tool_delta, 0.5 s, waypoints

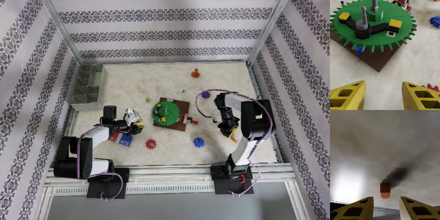R 351 924 381, 33 87 -36, 75 -1 67, 25. L -130 872 419, 83 46 30, 38 -9 -92, 36. Camera 957, -1 87 50, 100 1 0

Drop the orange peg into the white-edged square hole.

R496499522500499500499 L500500500500500500499
